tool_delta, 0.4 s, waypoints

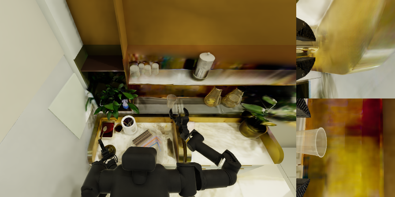R 255 942 670, -9 -1 100, 100 0 9, 105. L -437 1185 462, -57 12 81, 2 -99 16, 31. Camera 1255, 0 77 63, 100 0 0

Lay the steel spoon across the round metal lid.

R500500500 L498501513500500500469
